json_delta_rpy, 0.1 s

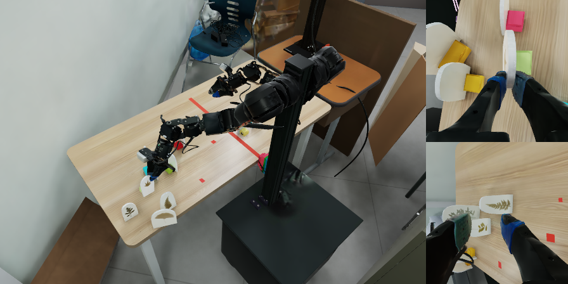R 366 52 223, 52 65 -55, 2 -65 -76, 27. L 222 467 125, -15 65 -74, 99 12 -9, 6. Camera -435 716 1048, 52 -43 -74, -64 -77 0

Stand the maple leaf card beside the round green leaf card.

{"right": {"grip": 0.29}, "left": {"position": {"x": 11.9, "y": -0.6, "z": 11.9}, "rotation": {"roll": 4.6, "pitch": 1.9, "yaw": -3.8}, "grip": 0.00}}
